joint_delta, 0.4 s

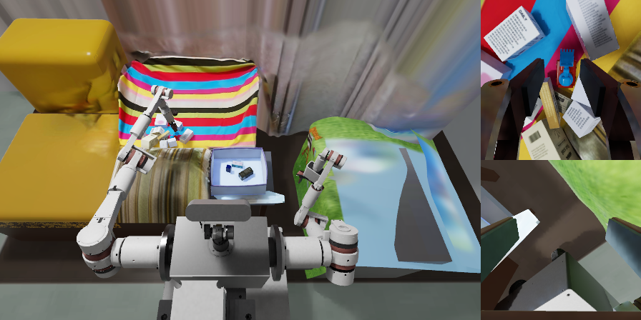R joints 132 -89 -72 -110 -22 149 9, 394 -399 91, 0 0 -100, -67 -74 0, 78. L joints -159 -89 129 -32 -38 87 38, 768 317 97, 11 -7 -99, -84 -55 -5, 36. Camera -192 -36 1284, 53 -2 -85, 0 -100 2

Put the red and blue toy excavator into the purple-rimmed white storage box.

L521496502511505473513499
